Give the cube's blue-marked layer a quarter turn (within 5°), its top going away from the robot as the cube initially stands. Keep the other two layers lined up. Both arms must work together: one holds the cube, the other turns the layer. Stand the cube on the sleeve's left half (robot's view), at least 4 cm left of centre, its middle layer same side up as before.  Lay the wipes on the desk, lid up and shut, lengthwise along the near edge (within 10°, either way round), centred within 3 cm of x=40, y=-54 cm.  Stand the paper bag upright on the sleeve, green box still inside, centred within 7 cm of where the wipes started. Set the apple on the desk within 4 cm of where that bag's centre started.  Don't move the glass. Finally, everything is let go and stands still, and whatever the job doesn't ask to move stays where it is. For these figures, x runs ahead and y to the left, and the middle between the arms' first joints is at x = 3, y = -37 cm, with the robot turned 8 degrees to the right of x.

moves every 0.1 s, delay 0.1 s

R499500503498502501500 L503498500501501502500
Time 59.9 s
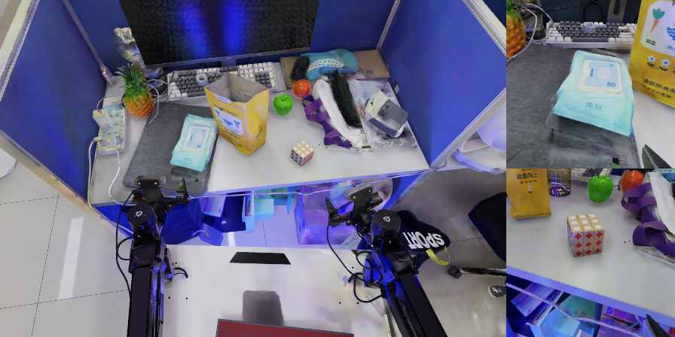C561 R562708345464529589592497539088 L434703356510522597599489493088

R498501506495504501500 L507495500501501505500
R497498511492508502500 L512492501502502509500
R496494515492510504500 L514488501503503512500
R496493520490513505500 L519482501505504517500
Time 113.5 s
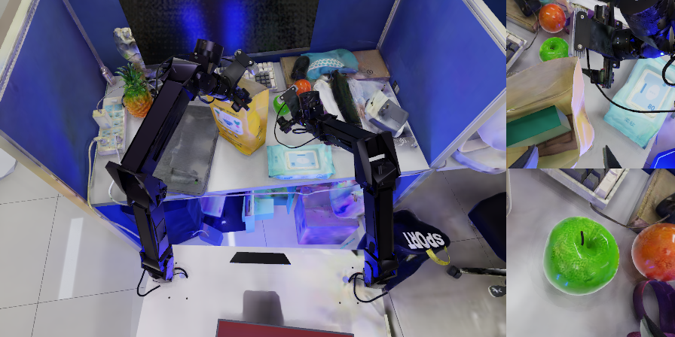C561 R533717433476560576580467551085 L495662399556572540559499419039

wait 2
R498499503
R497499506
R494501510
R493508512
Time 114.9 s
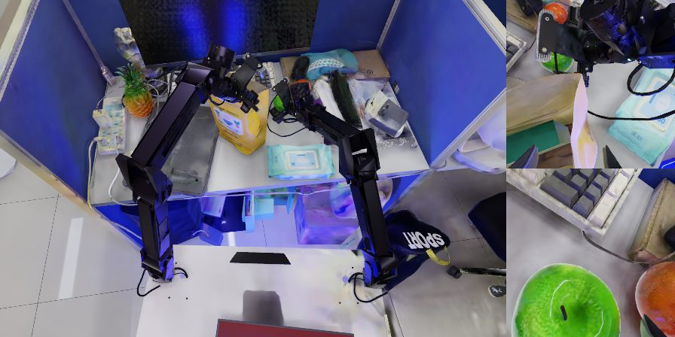C561 R528723448476559577580467551085 L500669404555572542561500421039

R498511505 L505510505
R499509503 L505508504
R499508501499500500460 L504507502499500500461
R499506500499500500460 L503506501499500500461
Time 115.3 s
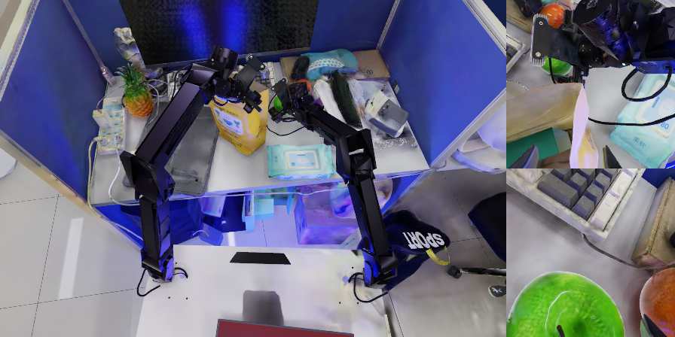C561 R527725450476559577580467551079 L502671406555572543562500421032

R500506500499500500460 L502505501499500500475
R500506500499500500460 L502504501499501500494
R500506500499500500460 L501504501
R500506499499500500460 L501504501
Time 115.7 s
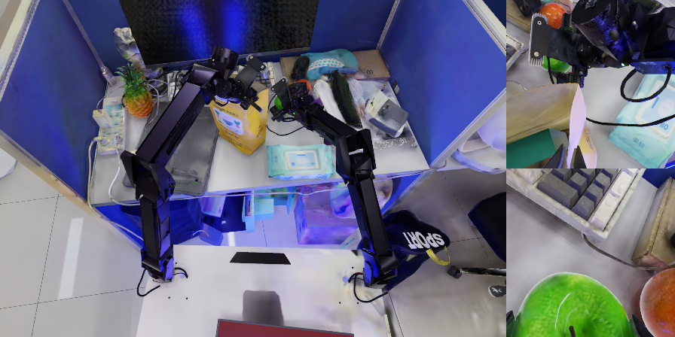C561 R527725450476559577580467551071 L502671406555572542562500421003

R500506499 L502504500
R501502496 L501493500
R502499493 L500482500
R505490485 L490470500
R507480480 L481463500
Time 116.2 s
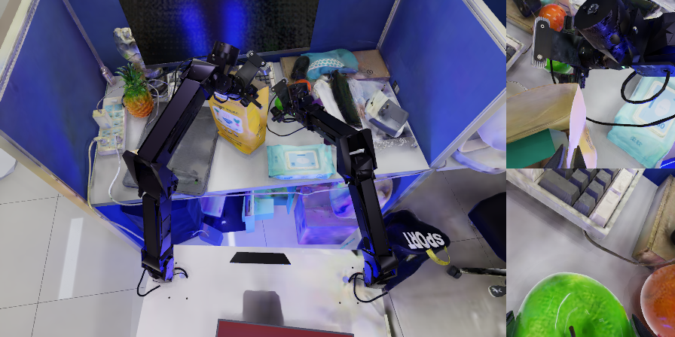C561 R528724448476560576579467551070 L502667406555573541562499421003

R506476483 L484479500
R504478488 L493497499
R503487490 L502506498
R503493491 L504503500
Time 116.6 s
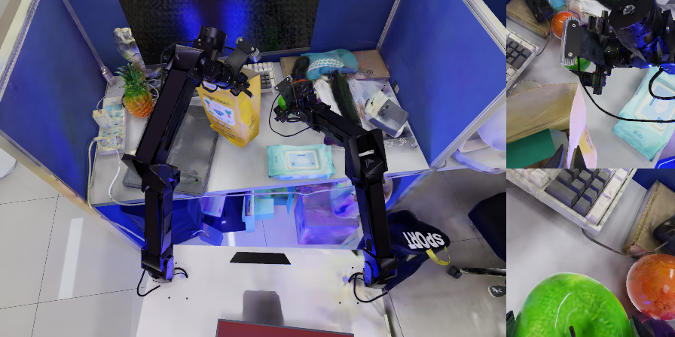C561 R530716443476560577579467551070 L496659407554573542563498422003

R502494492 L504499501
R501493493 L504499501
R501493494 L504499501
R501494494 L504500501
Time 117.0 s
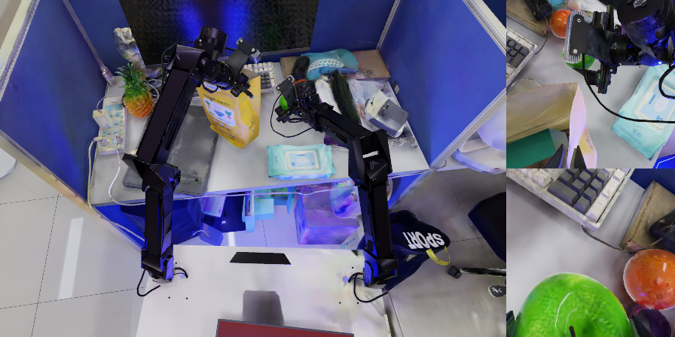C561 R531713440476560576579467551070 L496660406554573542563498422003

R501495494 L504500501
R501497495 L503500501
R500498497 L503500501
L503500501
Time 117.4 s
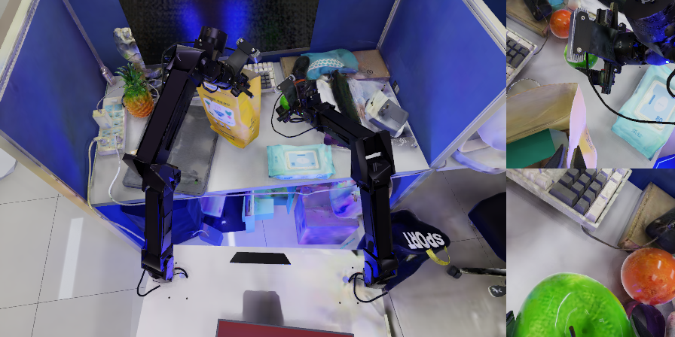C561 R531711438476560577579467551070 L496659406554573542563498422003

L504500501
L503500501
L503500501
L503500501
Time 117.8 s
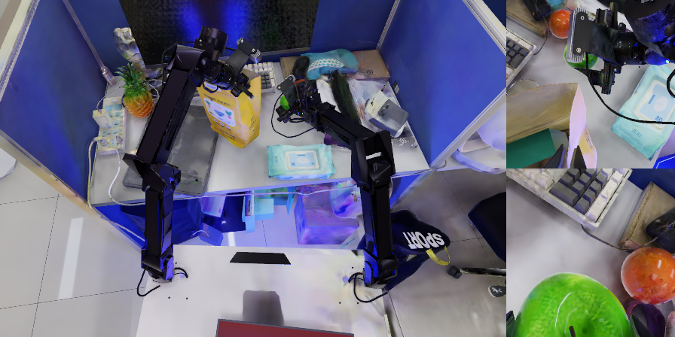C561 R531712438476560576579467551070 L496660406554573541562498422003

L503500501
L503500501
L503499501
L502499501
R500500500500500500460 L502499501
R500501500500500500460 L502499501
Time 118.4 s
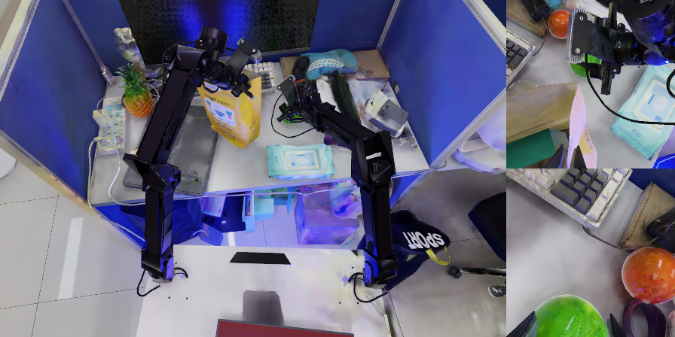C561 R531711438476560576580467551036 L497660406555573541562498421003

R500501500500500500472
R500500500500500500488 L500500500500500500497
hold
hold
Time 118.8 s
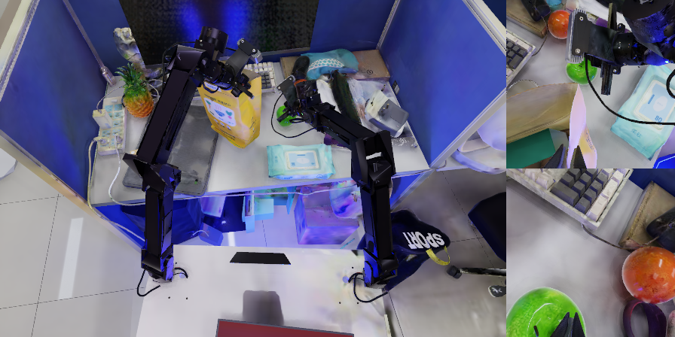C561 R531712438476560576580467551000 L497660406555573541562498421003

hold
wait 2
R501500497499501502540 L487500501500495500497
R501501494499502503540 L474501502500490500497
R502501491498503505540 L463498504501486500497
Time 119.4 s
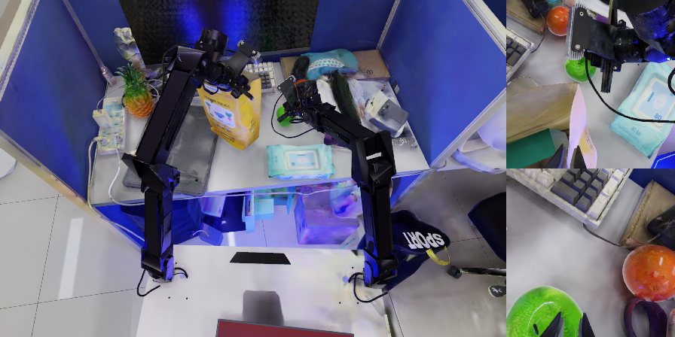C561 R531712437476560576580468551020 L495661405554574541563497422003

R502501491498504506540 L457494507503484500497
R501500491498504507540 L458495506503484500497
R502501487498506509531 L460497505502484500497
R503502483497508511515 L460497505502484500497
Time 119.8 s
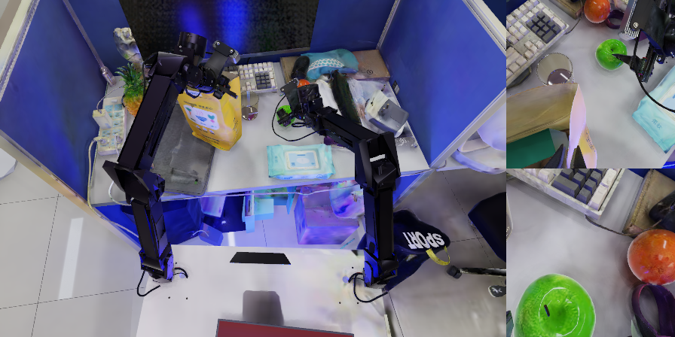C561 R532712433476561576585476547078 L480661407545574550576498435003

R503502481496508512505 L459497506502483500497
R503504482496508513500 L461498505502484500497
R503506484497508512500 L466498504501487500497
R503507487497507510500 L473499504501489500497
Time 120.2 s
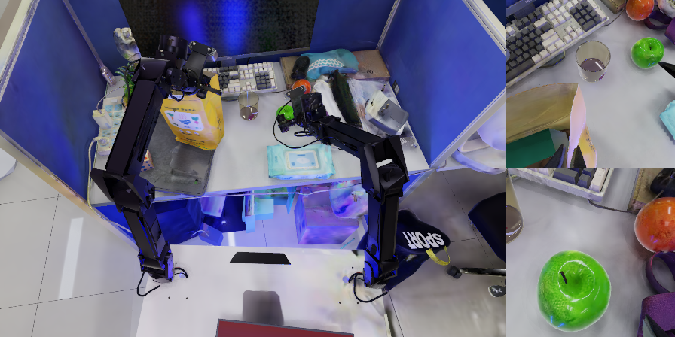C561 R533713426475560576592490538087 L466662409534574558587498451003

R502505490498505508500 L478499503501491500497
R501502493499503506500 L483499502502493500497
R500501497500502503500 L489501502502495500497
L493504502502497500497
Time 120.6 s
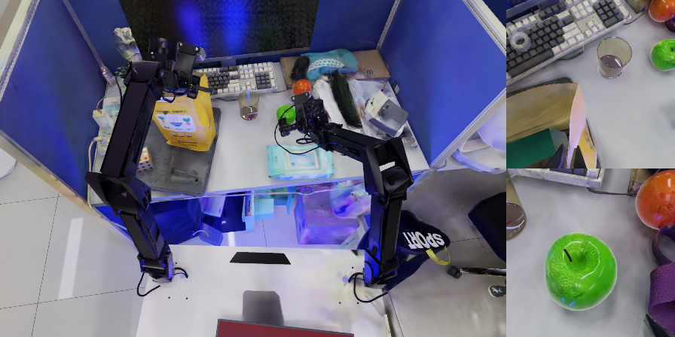C561 R534715422475560576595499532087 L459663410529574561591498459003

L495505502
L495504502
L496503502502498500497
L496505501
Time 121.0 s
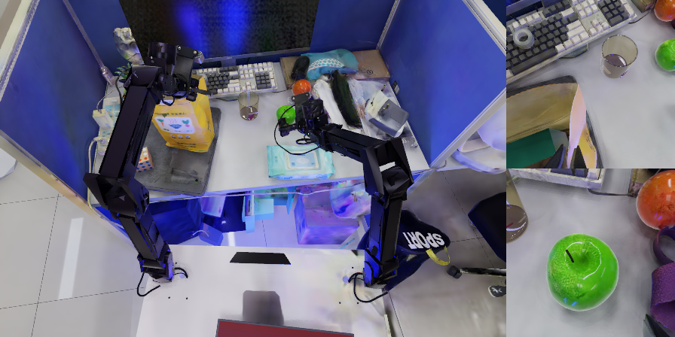C561 R534715422474559576595500532087 L458665410528573562592498460003

L496506501
L496504501
L497504501
L497504500
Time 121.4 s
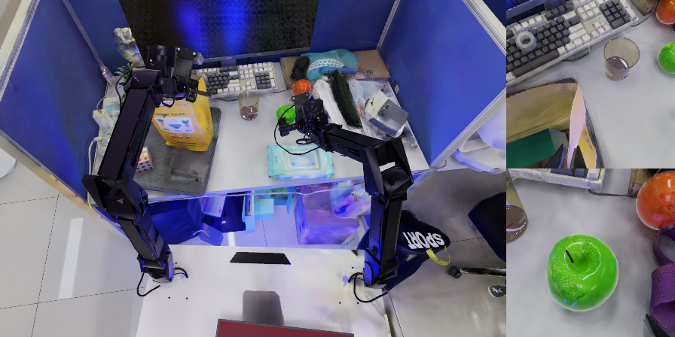C561 R534715422474559576595500532087 L457666410528572563592499461003

L497504500
L497503500
L497504500
L497504500
L497503500
L497503500
L497503500
L497504500
L497503500
L497503500
L497503500
L497504500
L497504500
L498503500
L498503500
L497503500
L497503500
L498503500
L498503500
L498503500
L498503500
L498503500
R500502500500499498500 L498503500
R499503500501499496500 L498503500
R499505500502499493500 L498503500
R498506500503499490500 L498503500
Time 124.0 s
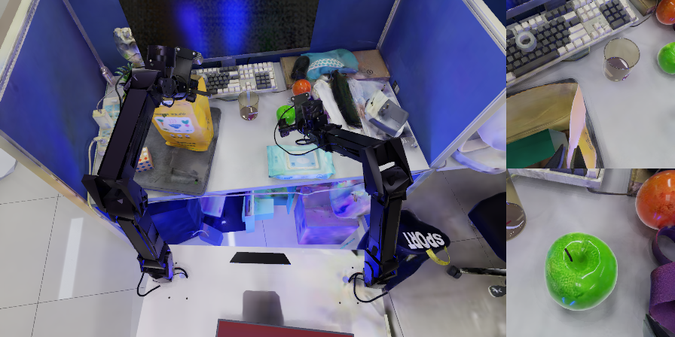C561 R534715422476560576595497533087 L457666410528572564592499461003

R498506502504498487500 L499503500
R498506505505497484500 L499502500
R497509513504498489500 L499502499
R496511520503499494500 L499502500
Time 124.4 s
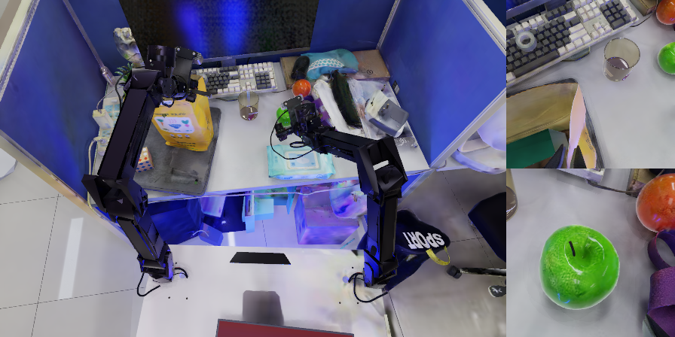C561 R533719423483560578592481535087 L457666410528572564592499461003

R496513522 L499502500
R496513522 L499502499
R497511520 L499502499
R496509518 L499502499
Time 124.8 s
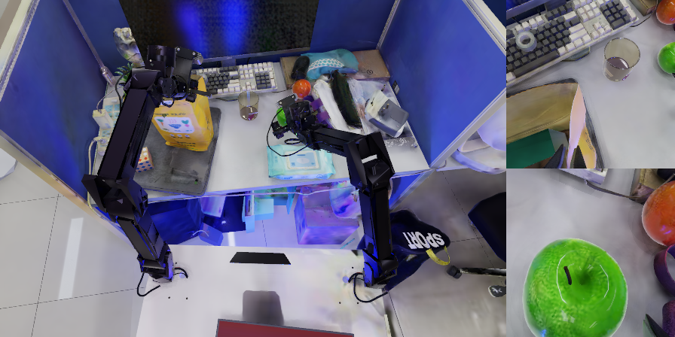C561 R531725430485560579591477535087 L457666410528572564592499461003

R496506513 L499502500
R497504510 L499502500
R498503506 L499502499
R499502505 L499502499
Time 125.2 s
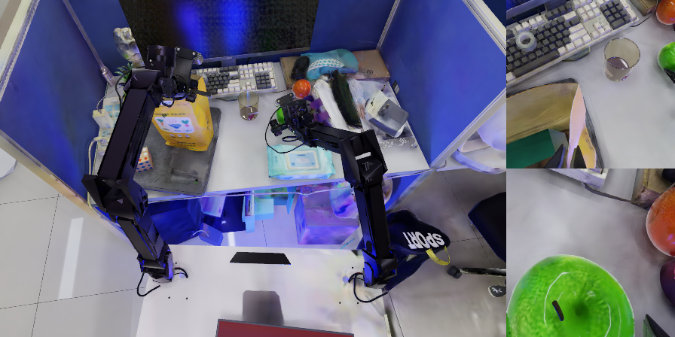C561 R530728435485559579591477535087 L457666410528572564592499461003

R499501503499499500460 L499502500499499501533
R500500501499499500460 L499502500499499501533
R500500500499500500460 L500501499499499500525
R500500500499500500460 L502498499500500499507
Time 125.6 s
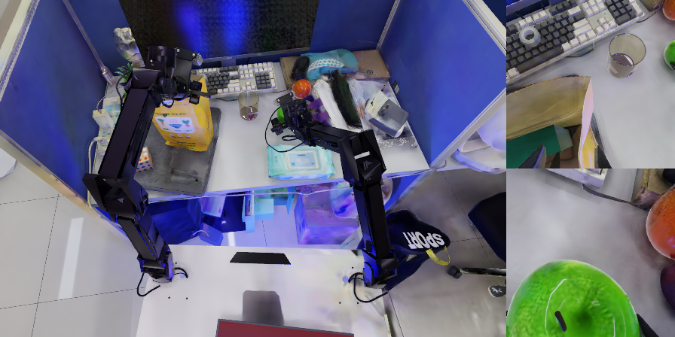C561 R530728436485559579591477535076 L456667410526573563593500462031

R500500500499500500460 L502497500
L502497500
L502497500
R500496496 L500491494
R501493493 L498485488
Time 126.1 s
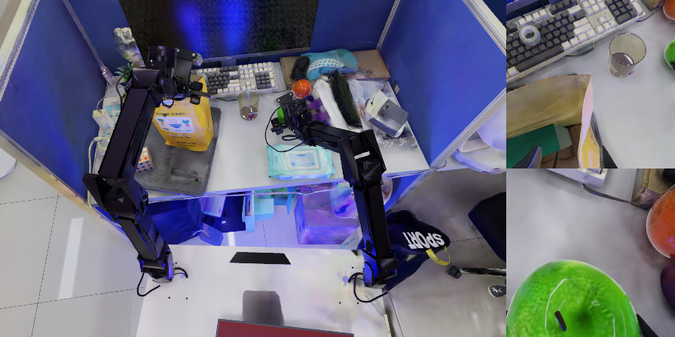C561 R530728436485560579591477535075 L456667410525574563593500463034

R504484485 L494475476
R505474480 L492467467
R503470482 L492473467
R501475487 L495483473501503499500
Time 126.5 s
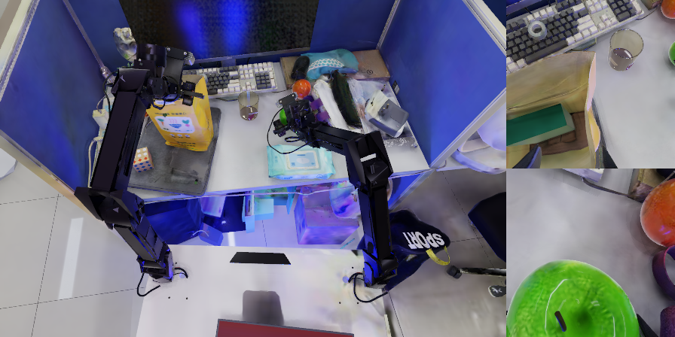C561 R532723430485561578591477535075 L452659402525573563593500464034

R502484489 L498492480
R503489490 L499495484
R503488492 L500494487
R502488494 L500494489
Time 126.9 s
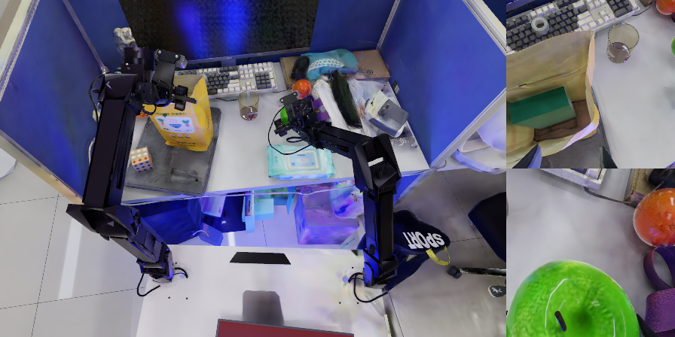C561 R532718426485561578591477536075 L449656395525573563593499464034

R502490495 L501495491
R502491495 L501495491
R501491495 L502495491
R501491495 L501495491
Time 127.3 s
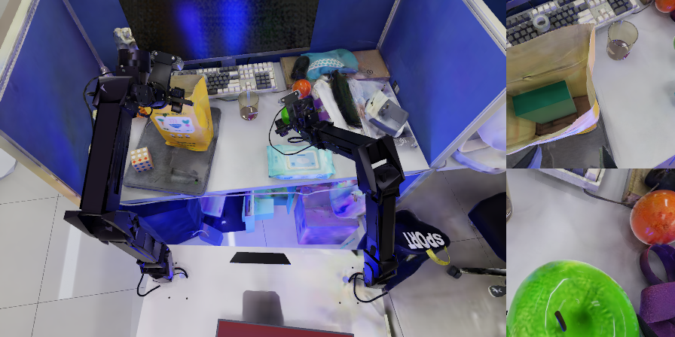C561 R533716425485560578591477536075 L448654392525573563593499464034

R501492496 L502496493
R501494498 L503497496
R501495499 L504498498
R501496499 L504498498
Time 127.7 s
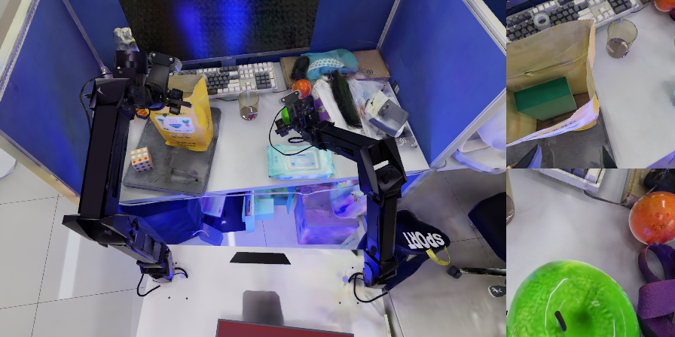C561 R533715424485561578591477536075 L447654391525573563593499464034

R501496499 L504498498
R500495500 L504498498
R500495500 L504498498
R501495500 L504498499
R500495500 L504497499
R500494500 L504497499
R500494500 L504498499
R500495500 L504497499
R500495500 L504497499
R501494500 L504497499
R501495500 L504497499
R500495500 L504497499
R500494500 L504497499
R500494500 L504497499
R500494500 L503498499
R501495500 L502498499
R500495500
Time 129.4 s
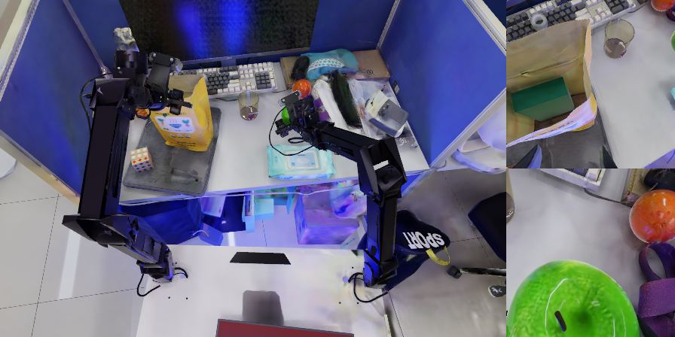C561 R533715423485561578591477536075 L448654391526573563593499462034

R500495500
R500496500
R500496500
R500496500
R500497500
R500497500
hold
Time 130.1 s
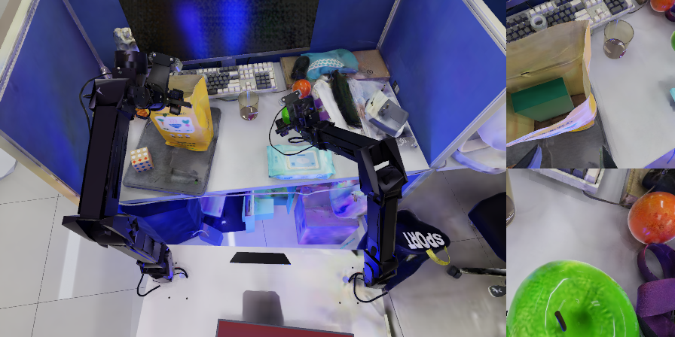C561 R533714423485560578591477535075 L448653390527573563593499462034

hold
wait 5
R492501498
R483503496
R471504494
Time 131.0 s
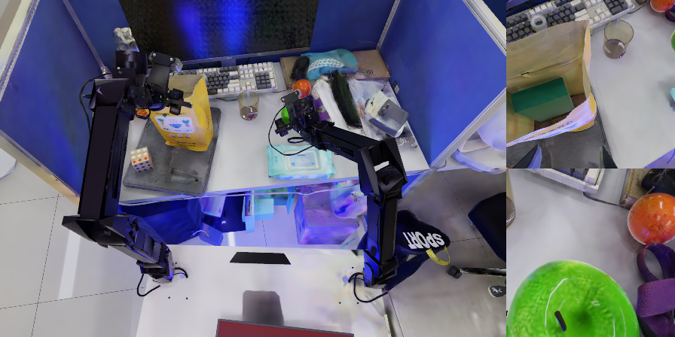C561 R531713423485560579591477535075 L448653390527573563593499462034

R465508492
R472510493
R473510493
R470509494
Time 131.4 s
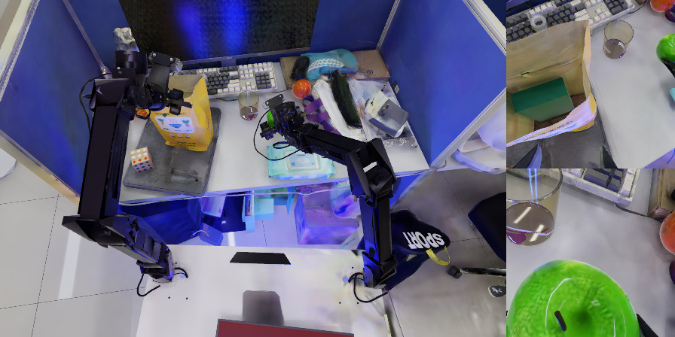C561 R519714420484559579590477536075 L448653390527573563593499462034

R466510493
R473510493
R475510493500500500490
R472509495
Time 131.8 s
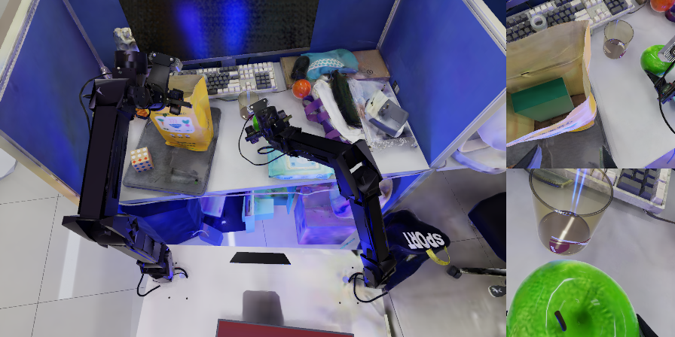C561 R507716418483559579590477536075 L448653390527573563593499462034

R466509493
R472509493
R477511494
R480512497
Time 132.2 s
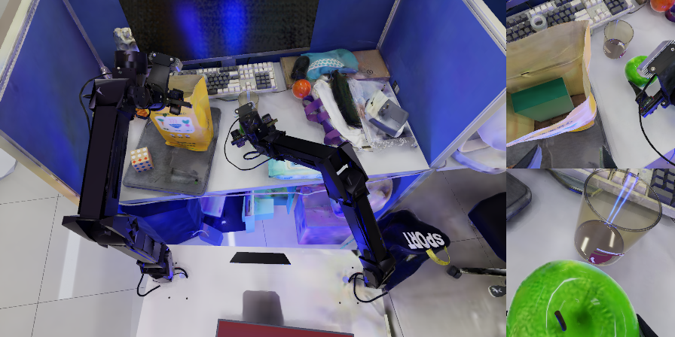C561 R495717416483558579590477537075 L448653390527573563593499462034

R481513496
R481513494
R489509497
R498511500
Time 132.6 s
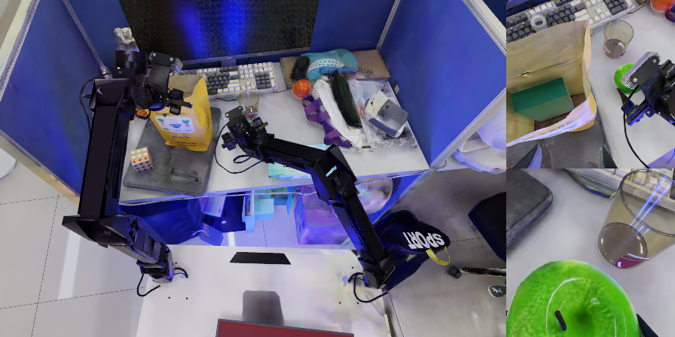C561 R487720414483559579590477536075 L448653390527573563593499462034

R501514501
R501515502
R501515502
R501513501
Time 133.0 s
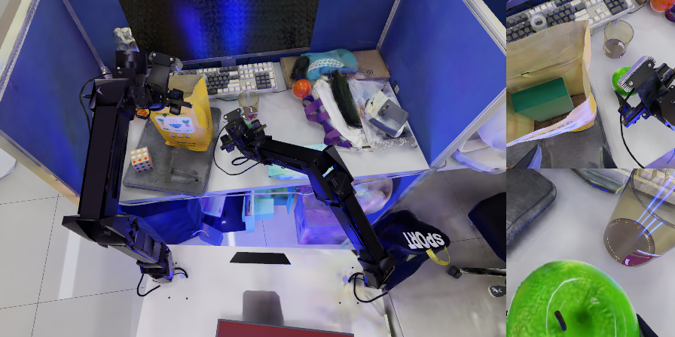C561 R486723414484559579590477536075 L448653390527573563593499462034

R500513501
R500513501
R500511500
R500508500
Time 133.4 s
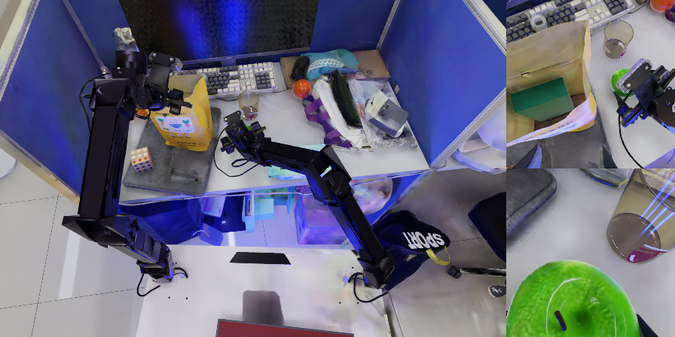C561 R486726415484559579590477536075 L448653390527573563593499462034

R501506500
R501506501
R501506501
R501506500
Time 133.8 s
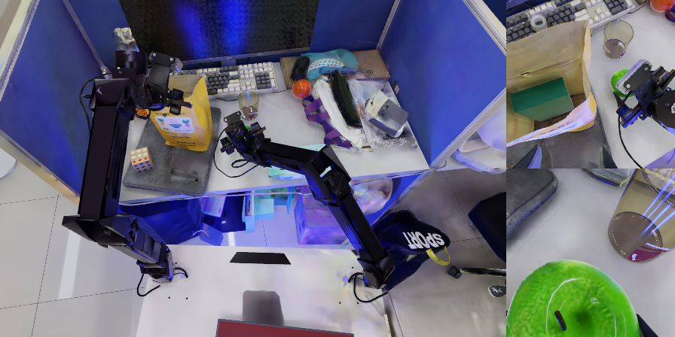C561 R486726414484559579590477536075 L448653390527573563593499462034

R501505501
R501505501
R501505501
R501505501
R501505501
R501505501
R501504500
hold
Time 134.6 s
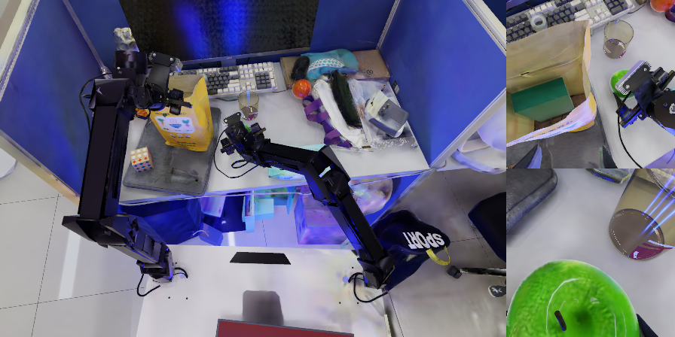C561 R486727414484559579590476536075 L448653390527573563593499462034

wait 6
R500502500
R500503500
R500503500500500500514
R500501500500500500514
